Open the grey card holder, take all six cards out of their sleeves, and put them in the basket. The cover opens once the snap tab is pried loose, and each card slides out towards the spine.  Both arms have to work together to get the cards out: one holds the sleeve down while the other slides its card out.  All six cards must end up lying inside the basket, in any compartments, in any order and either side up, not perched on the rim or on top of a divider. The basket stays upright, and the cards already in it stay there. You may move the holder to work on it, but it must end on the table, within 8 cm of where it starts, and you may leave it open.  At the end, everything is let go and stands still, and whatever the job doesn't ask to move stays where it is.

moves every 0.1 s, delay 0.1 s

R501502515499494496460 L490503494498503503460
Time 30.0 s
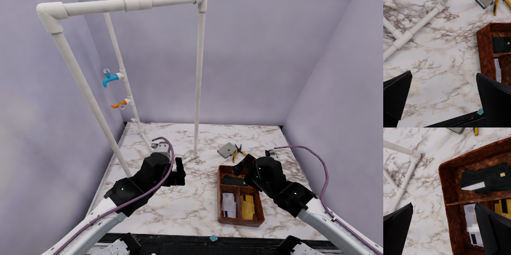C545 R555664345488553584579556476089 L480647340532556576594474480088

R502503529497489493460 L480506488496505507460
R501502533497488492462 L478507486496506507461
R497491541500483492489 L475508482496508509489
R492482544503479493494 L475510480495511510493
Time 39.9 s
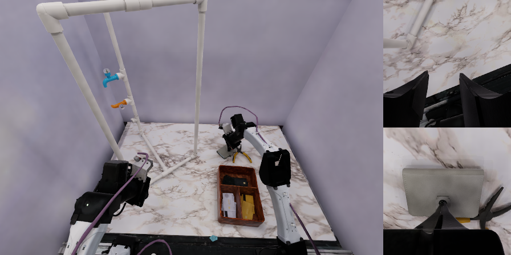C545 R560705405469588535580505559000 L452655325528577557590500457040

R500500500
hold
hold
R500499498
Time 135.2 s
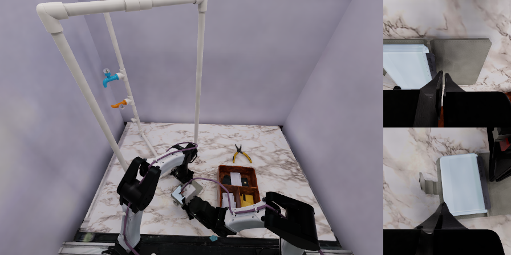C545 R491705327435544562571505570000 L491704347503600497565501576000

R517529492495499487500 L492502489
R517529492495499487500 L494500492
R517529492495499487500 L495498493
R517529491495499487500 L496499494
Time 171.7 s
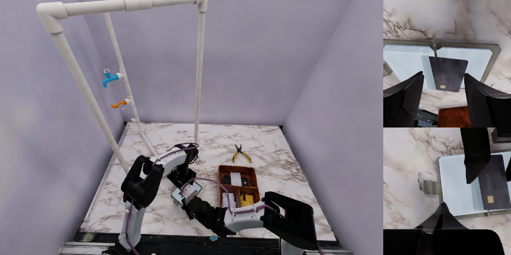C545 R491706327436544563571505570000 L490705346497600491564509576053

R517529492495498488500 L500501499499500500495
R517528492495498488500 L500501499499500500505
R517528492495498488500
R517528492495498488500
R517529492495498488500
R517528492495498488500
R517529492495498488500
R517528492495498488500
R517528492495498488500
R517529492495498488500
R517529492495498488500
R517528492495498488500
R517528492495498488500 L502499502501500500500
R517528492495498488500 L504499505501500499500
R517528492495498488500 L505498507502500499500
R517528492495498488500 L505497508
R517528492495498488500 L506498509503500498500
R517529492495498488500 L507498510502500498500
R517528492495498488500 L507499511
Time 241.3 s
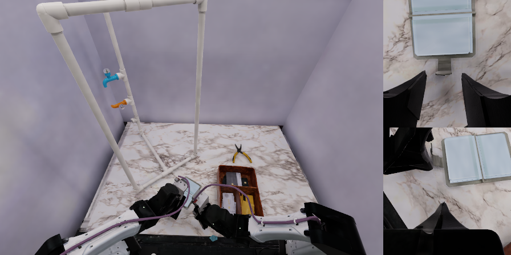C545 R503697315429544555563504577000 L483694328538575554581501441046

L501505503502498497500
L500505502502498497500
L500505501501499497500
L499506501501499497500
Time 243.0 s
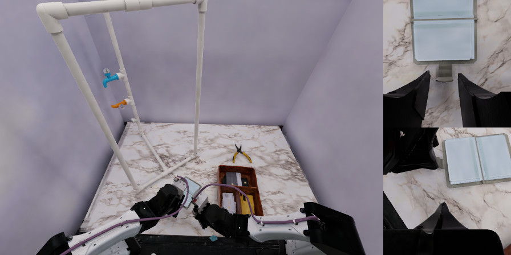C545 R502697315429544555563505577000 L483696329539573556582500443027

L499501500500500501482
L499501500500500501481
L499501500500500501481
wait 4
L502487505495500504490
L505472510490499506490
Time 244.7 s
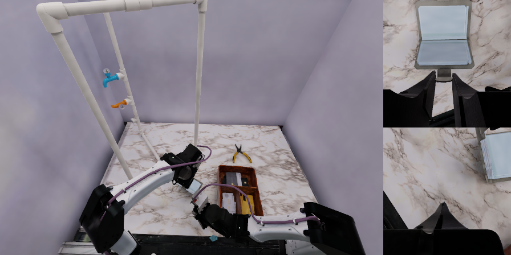C545 R502697315429544555563505577000 L495679347519594529584501445019

L507496515485502508490
L509495516487502507490
L510499519488501506490
L506502512489501505490
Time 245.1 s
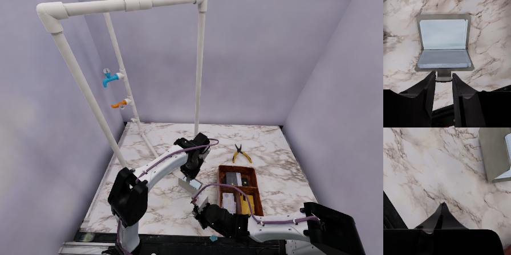C545 R502697315429544555563505577000 L500679355512597519583501445019

L506503512489501505490
L505503511490501504490
L503502507493501503490
L504503508495501501490
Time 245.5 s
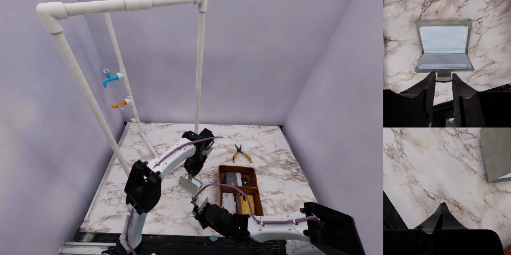C545 R502697315429544555563505577000 L503680359506599510583501445019

L504504508496501500490
L505504510497501500490
L505505511497500500490
L506506511
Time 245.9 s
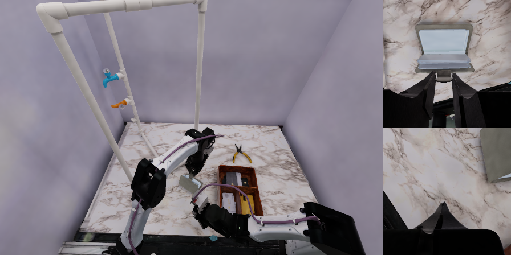C545 R502697315429544555563505577000 L504682360503600506583501444019

L506506511498500500490
L506506511
L505504509
L504503508
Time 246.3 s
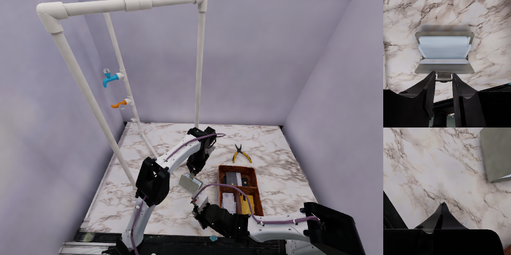C545 R502697315429544555563505577000 L505683362502600504583501444020

L503502506
L503502506
L503502506
L503502506
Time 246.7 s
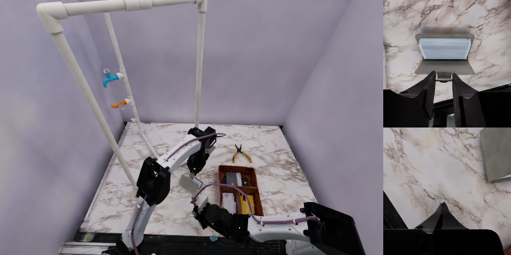C545 R502697315429544555563505577000 L505683362502600504583501444019

L502501505
L502500504
L501499502
L502499502
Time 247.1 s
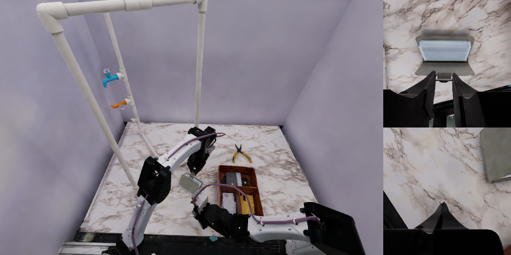C545 R502697315429544555563505577000 L505684363502600504583500444019

L502499501
L502499501
L501499501
L501499501
L501499501
L501499501
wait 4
L494491489502500498490
L487483479504500497490
L480480467508500494490
L474477457510500493490
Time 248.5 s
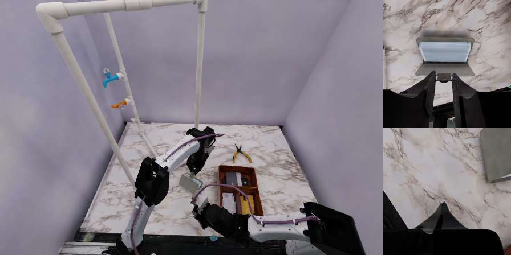C545 R502697315429544555563505577000 L504683362505600507583500444019

L479481465508500495490
L481486468510500495490
L483494469512500494490
L483503470507499497490
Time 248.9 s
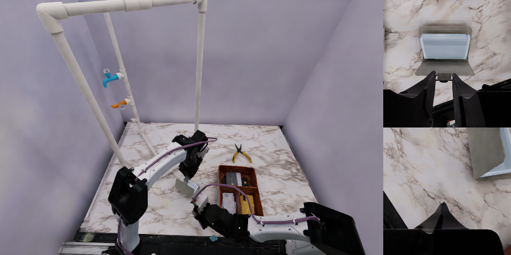C545 R502697315429544555563505577000 L497678353513598517583498444019

L482503468511499495490
L484503474516498492490
L480516468519498491490
L479518467520498490490
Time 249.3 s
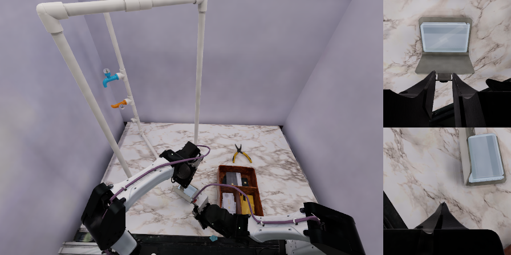C545 R502697315429544555563505577000 L492679343521594527582498443019

L484526477521498489490
L490531486520497489490
L496528495515497492490
L500524502513497493490
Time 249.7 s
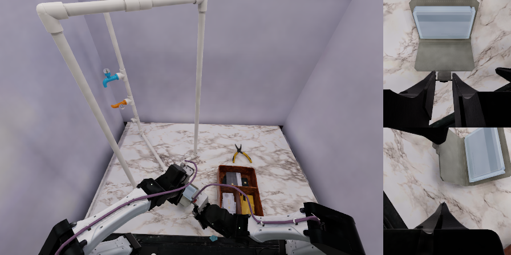C545 R502697315429544555563505577000 L485685332532584543581499442019

L503516505512497493490
L501514502512498493490
L498513500510498495490
L498508500507498497490
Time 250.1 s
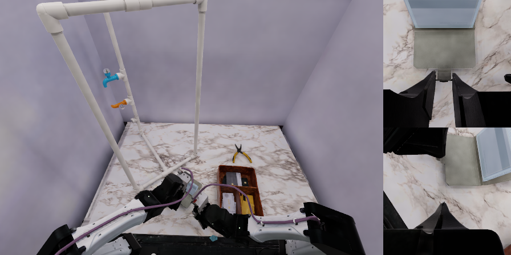C545 R502697315429544555563505577000 L485691332537578550581499442019

L499508501505498498490
L498509500504498499490
L497513498503498500490
L495515497502498501490
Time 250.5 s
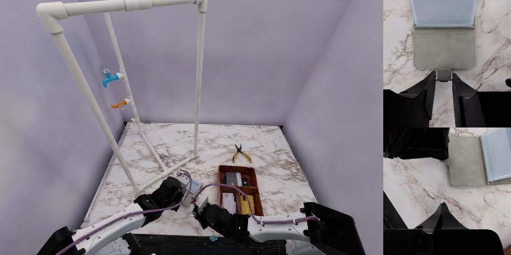C545 R502697315429544555563505577000 L486692333540574554581498442019

L495515497502498501490
L495512497
L495511497501498502490
L495509497500498502490
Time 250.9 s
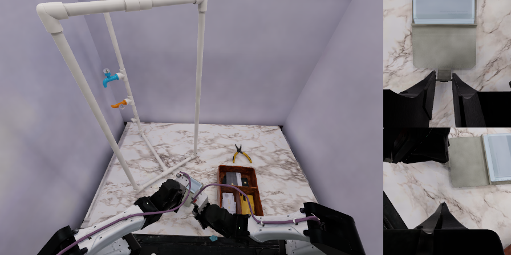C545 R502697315429544555563505577000 L486694333541572555581498442019

L494509496500497502490
L493509496499497503490
L493510495499497503490
L493509496499498503490
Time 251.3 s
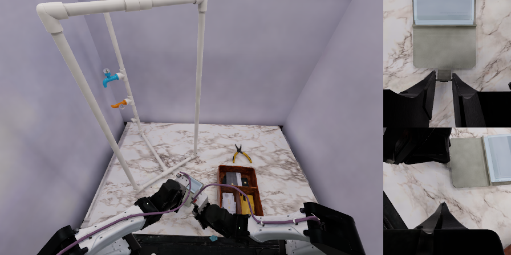C545 R502697315429544555563505577000 L486694333542571556581498442019

L493508496498498503490
L494506497498498502490
L496503498
L496503498
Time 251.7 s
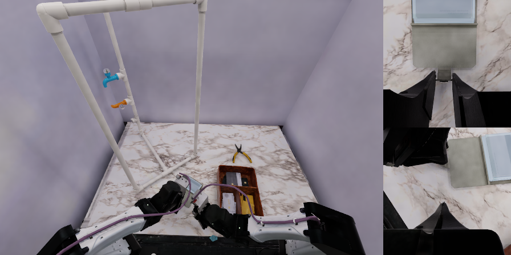C545 R502697315429544555563505577000 L485695332540572557582499443019

L496503498
L497502498
L497502498
L498501499
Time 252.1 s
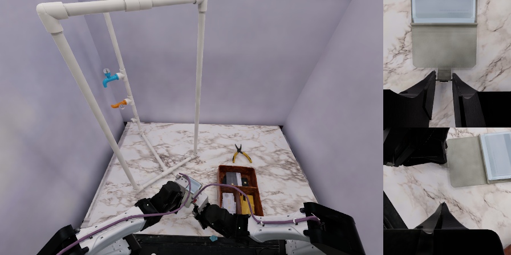C545 R502697315429544555563505577000 L485695332539573557583499444019

hold
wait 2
L500500499500501501521
L500500499500501500521
L500500499500501500520
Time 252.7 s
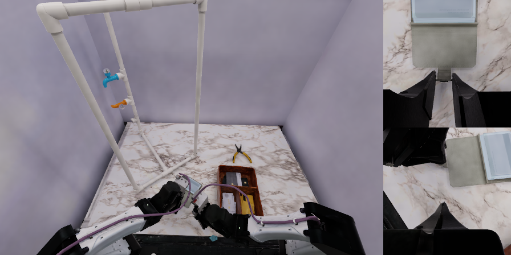C545 R502697315429544555563505577000 L485696332539573556583499444028

L501498501
L503498501
L503497501
L503498501
L503497502
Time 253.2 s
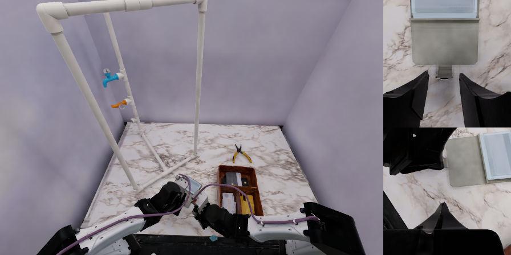C545 R502697315429544555563505577000 L484696331538574556583500444039

L503498502
L504492503494501503500
L505485505488501508500
L505478506481501512500
L506472507478501513500
L500480504478496511460
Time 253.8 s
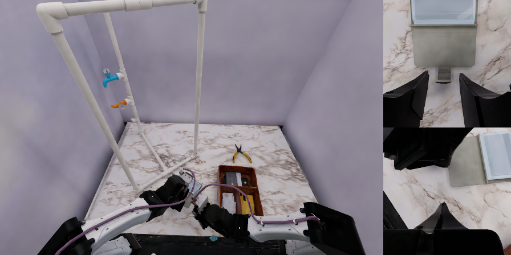C545 R502697315429544555563505577000 L487692334533580549583500444039

L495491501478490509460
L492499501480483506473
L493500504482478502500
R505497512501506500500 L497496509485474499500
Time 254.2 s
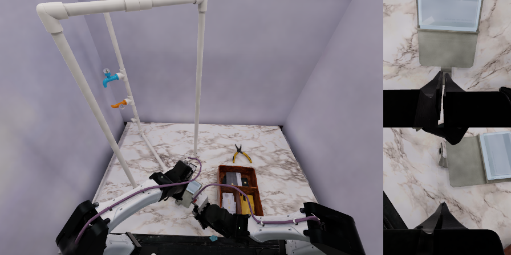C545 R502697315429544555563505577000 L487689338523590537587499451000

R510494525501513500500 L499494513487472498500
R514491537501519500500 L500493515488471497500
R516488545501524501500 L500494516488470498500
R513483547502526502500 L499494515488470498500
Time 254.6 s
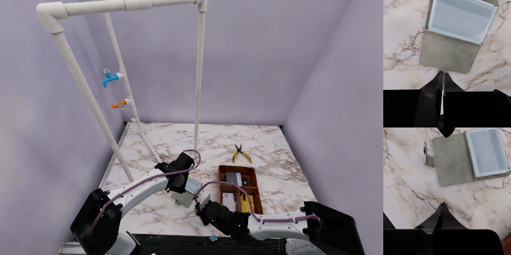C545 R506698320436546561570503571000 L486689342516593532596493473000

R510479547502526503500 L500494515488470498500
R509485547502526503500 L499494514488470498500
R510491548502526503500 L499494514488469499500
R509499548502527503500 L499496513487469499500
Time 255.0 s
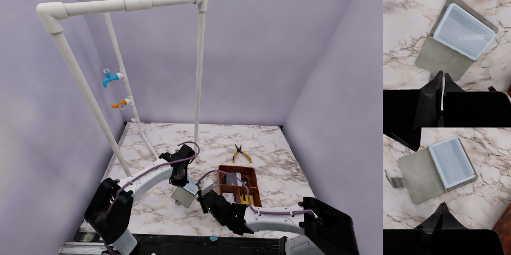C545 R510695333451545575584502554000 L487688348511596527599489499000

R508502548502527503500 L500497512487469499500
R506501547503526503500 L502500508487469499500
R505499547504526504500 L505503505487469499500
R498499537504519504500 L508504504487469499500
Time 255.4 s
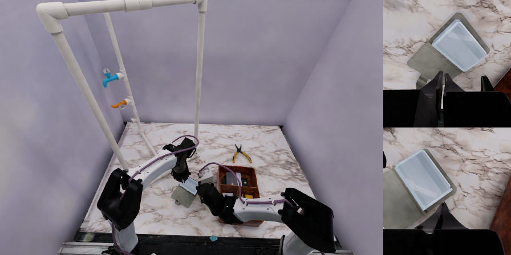C545 R514700346470546584594501533000 L487689352506598521596489526000

R492500528504513504500 L509505504487469499500
R492497517503507503500 L509505504487469498500
R492491512503505504500 L508505504487469498500
R493485510504504505500 L508505504486468498500
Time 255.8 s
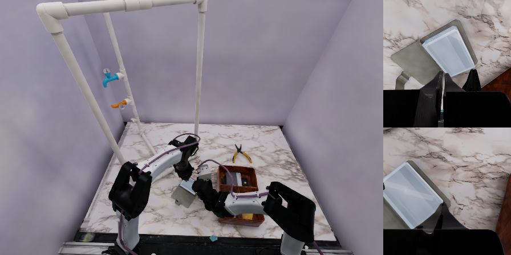C545 R514705352480546586597499523000 L491692354503599513586491550000

R494483510504504505500 L508505504486468499500
R494484510504504505500 L508506504486469499500
R494485510504504505500 L508506503487471499500
R495486509504503504500 L504504499489478500500
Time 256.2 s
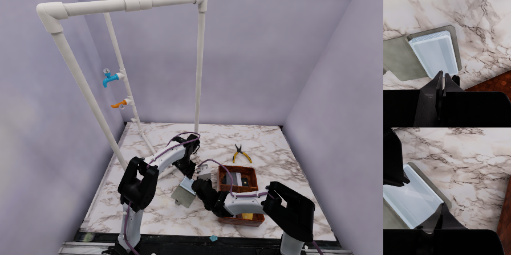C545 R513704352480545587598501522000 L494694356503600506570493571000

R498491506503503503500 L502505498491485501500
R500496503 L500505496493490501500
R500498501 L500506497494494501500
L500507498495495501500
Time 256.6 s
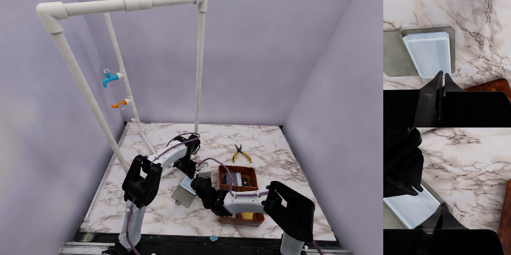C545 R512701354482542589598502519000 L496696356504600502560496580000

L500509499495496502500
L500510499496497502500
L500510499496497502500
L500506499497497501500
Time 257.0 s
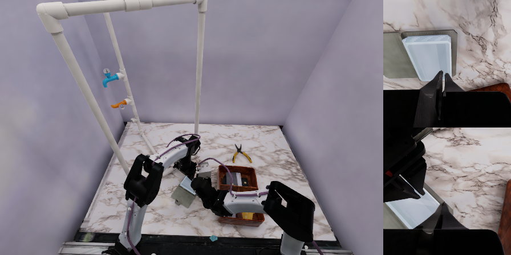C545 R512701355482542589598503519000 L496699356503600500559498581000

L499504498497497501500
L499503497496497501500
L498503496496498502500
L498503496496498502500
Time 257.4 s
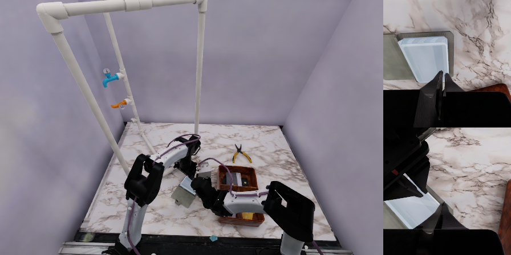C545 R512701355482541589598503519000 L496699357503600501559497581000

L498503496496498502500
L498503496496498501500
L499500498497498501500
L499497498
L499496499
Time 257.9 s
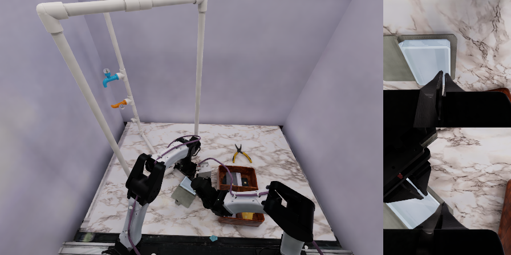C545 R512701355482541589598503519000 L496701356502600498557500582000

L499498499
hold
hold
hold
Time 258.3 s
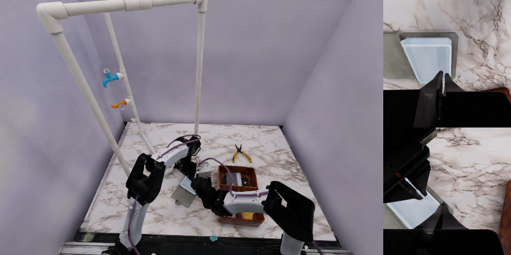C545 R512701355482541589598503519000 L496700356502600497557501582000

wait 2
R500504500 L500502501
R500507500499499500500 L500505501
R500510500 L499507501
R500513500 L499509501
R500514499499498499500 L499510500
R501515499 L499512499500499500500
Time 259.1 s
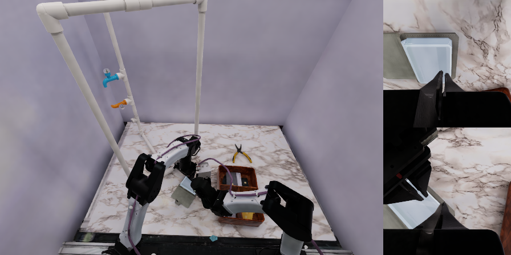C545 R511701355481541589598504519000 L496700356502600497557501582000

R502516499 L499515498
R504515498 L498515497
R505514498499498498500 L498514497
R505512498499498497500 L498512497
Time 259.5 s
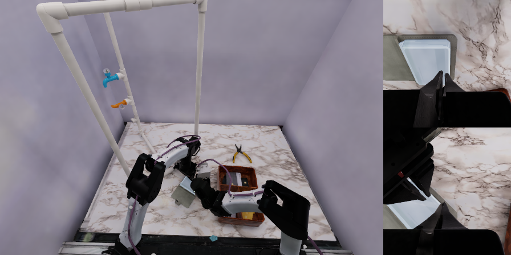C545 R511703355480540589598505519000 L496701356502600498556500583000

R504510498499498498500 L498512497
R504510498499498497500 L498511496
R504510498498498497500 L498511496
R505510498498499497500 L498510496
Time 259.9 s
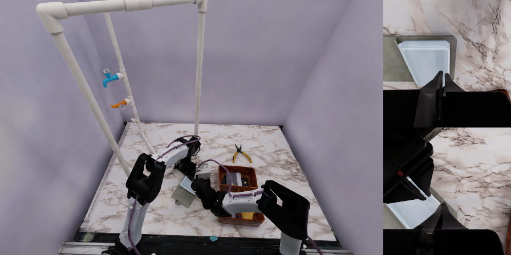C545 R511703355480540589598506520000 L496702356502600498556500583000

R503506498499499497500 L499507498
R502503498 L500503500
hold
hold
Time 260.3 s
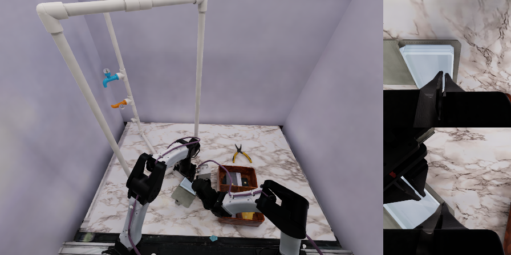C545 R512705355480541589598504521000 L496703356502600497556501583000

hold
R506514494496499496500 L498504499
R511526488492498492500 L497507498499500502500
R511525489493498492500 L497507498
R510525489493498492500 L497508497499500503500
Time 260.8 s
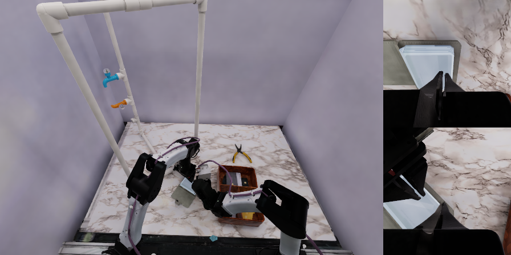C545 R512705355480542589598503521000 L496704356503600497556501583000

R511524489493498492500 L496509497499500504500
R511524489493498492500 L491506488497501505500
R511524489493498492500 L486503481495501506500
R510524489493498492500 L485502480495501506500
R511523490493498492500 L484502477494501506500
R511523490493499492500 L482502474493502507500
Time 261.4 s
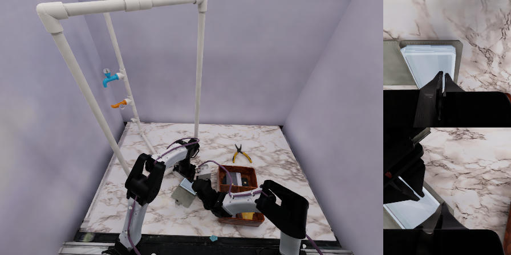C545 R512706355480541589598504521000 L495704355503600497555500583000

R511523490493499492500 L483502476494502507500
R511523490493499492500 L482502475494502507500
R511523490493499492500 L482502476494502507500
R511523490493499492500 L481502476494502507500
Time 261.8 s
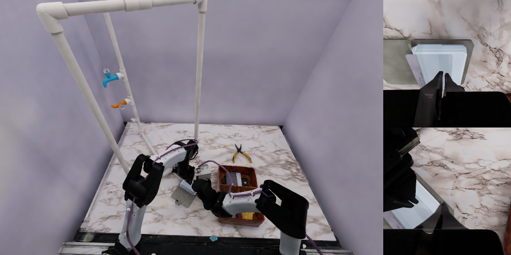C545 R512706355480541589598504521000 L494704352503600496555502583000

R511523490493499492500 L483502479494502507500
R511523490493499492500 L483502480494502507500
R511523490493499492500 L483502479494502507500
R511523490493499492500 L481502477494502507500
